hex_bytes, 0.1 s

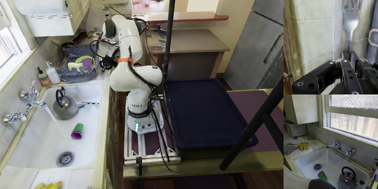R -362 844 1254, -50 87 -3, -86 -50 -5, 10. Camera 862, 0 67 74, 100 0 0

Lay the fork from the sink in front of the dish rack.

7FB801800800800800FFF
